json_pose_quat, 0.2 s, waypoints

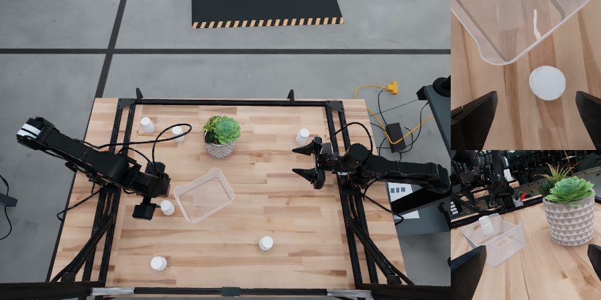R 31 -220 168, 13 99 -10, 96 -15 -24, 80. L -88 240 121, -5 -33 -94, -99 14 1, 63. Camera -339 25 1046, 42 -1 -91, 1 -100 1
{"right": {"position": [0.031, -0.220, 0.168], "rotation": [0.500, -0.611, -0.420, -0.447], "gripper": 0.080}, "left": {"position": [-0.088, 0.240, 0.121], "rotation": [0.129, 0.647, -0.744, 0.107], "gripper": 0.063}}

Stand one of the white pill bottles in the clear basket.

{"right": {"rotation": [0.500, -0.612, -0.420, -0.446]}, "left": {"position": [-0.092, 0.241, 0.118], "rotation": [0.114, 0.648, -0.747, 0.095], "gripper": 0.062}}
